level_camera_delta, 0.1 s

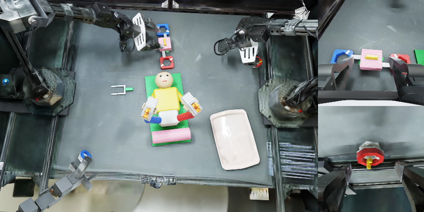R 399 857 454, 48 88 -4, 12 -1 99, 61. L 13 842 527, 71 70 10, 17 -4 -98, 70. Camera 909, 1 96 28, 100 -1 0

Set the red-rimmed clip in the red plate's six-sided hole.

R511513495498500497501 L496494505490481497501
